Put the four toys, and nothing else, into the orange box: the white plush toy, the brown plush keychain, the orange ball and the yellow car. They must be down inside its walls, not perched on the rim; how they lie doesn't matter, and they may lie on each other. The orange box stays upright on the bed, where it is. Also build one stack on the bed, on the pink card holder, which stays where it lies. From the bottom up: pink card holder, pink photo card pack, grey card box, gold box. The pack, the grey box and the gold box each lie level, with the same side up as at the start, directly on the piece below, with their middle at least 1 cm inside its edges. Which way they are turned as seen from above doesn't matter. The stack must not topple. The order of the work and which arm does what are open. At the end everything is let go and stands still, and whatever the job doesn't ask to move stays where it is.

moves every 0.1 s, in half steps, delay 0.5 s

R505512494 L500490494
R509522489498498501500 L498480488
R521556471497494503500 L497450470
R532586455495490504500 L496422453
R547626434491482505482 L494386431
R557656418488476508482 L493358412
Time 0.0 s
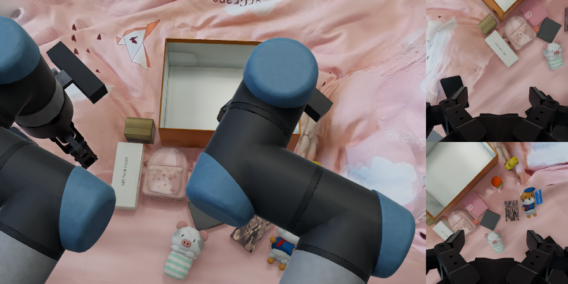C571 R516693310498600500570502428085 L442692317499600500570501428085

R564678408484470509482 L490346405
R566690401483466511490 L489344401
R564688401483466511491 L490360411
R561682404484468511500 L489378422
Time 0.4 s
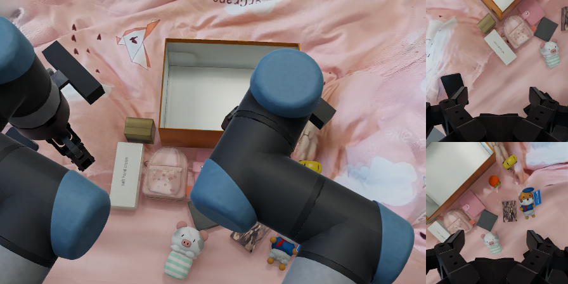C571 R518698307497600499571501430085 L442687314499600501570501428085

R552662416488474510500 L492408440
R543642427490480507500 L493432454
R529610443493488506500 L495456470
R518584457495492504500 L496474480
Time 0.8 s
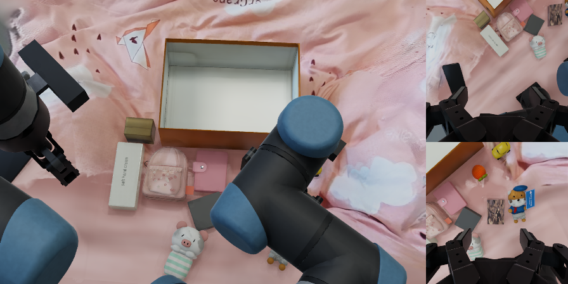C571 R526718298495600493579500438067 L442669304499600501570501428085

R508556472497496503500 L497486489
R503534482 L498494494
R499520490 L499498496
R498512492
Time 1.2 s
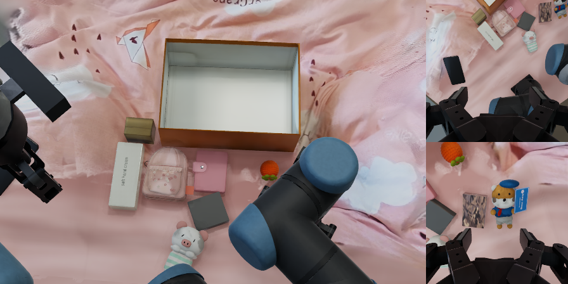C571 R533737288492599487585500448067 L441657296499600501570501428085

R496508495
R496506495
R497506497
R497504497
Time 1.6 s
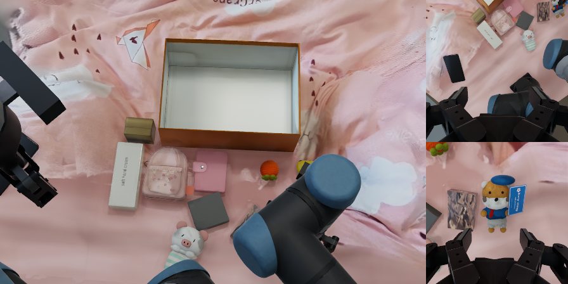C571 R535745284492599486587500450067 L441654294499600501570501428085

hold
hold
hold
hold
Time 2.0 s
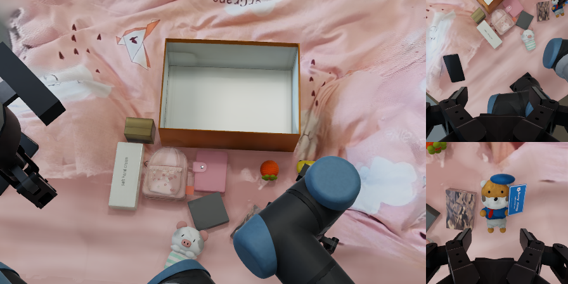C571 R535746284491599485587500450067 L440654294499600501570501428085

hold
R500506500
R499514498
R498540492500502500500
R495562489
R494582485
R491592484
R491586484
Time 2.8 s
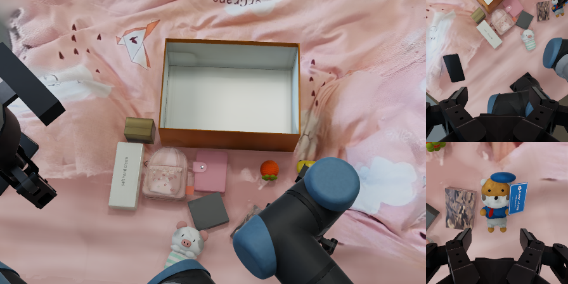C571 R535746283491598485587500450067 L440654294499600501570501428085

R492578486
R493562490
R495548491
R496530495500502500460
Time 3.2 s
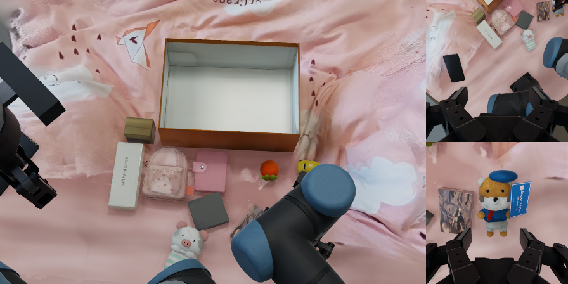C571 R534753282491598485586500449067 L440654294499600501570501428085

R499518496500502500460
R499508498500502500460
hold
R500502500500500500460
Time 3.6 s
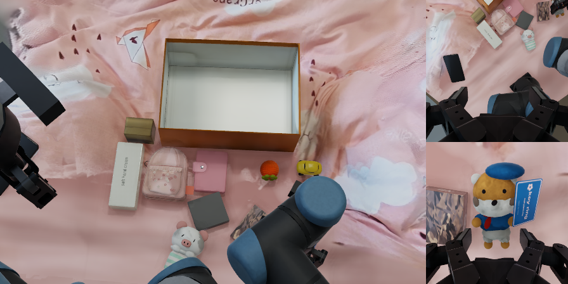C571 R533762281491598485586500449067 L440654294499600501570501428085

R500500500500500500460
R500500500500500500469
R500500500500500500468
R498486501500500500468
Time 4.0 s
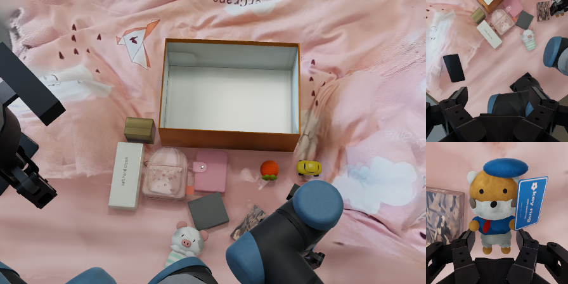C571 R533765280491598485586500449051 L440654294499600501570501428085

R499474502
R500434513
R501398523
R500366554499484498490
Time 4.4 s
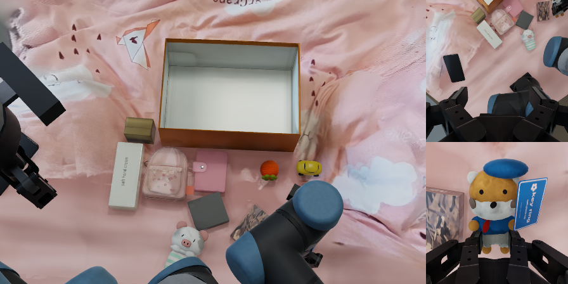C571 R533765280491598485586500449032 L440654294499600501570501428085

R497344582501468498490
R495344623501444498490
R492350655502424499490
R490370684502404499490
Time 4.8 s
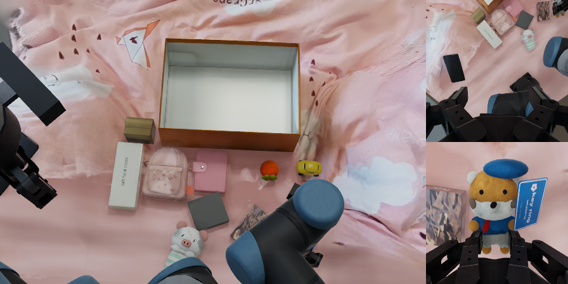C571 R533762280490598485586500449032 L440654294499600501570501428085

R488390706500390500490
R487416721500380500490
R486436732500374500490
R485464730500376500490
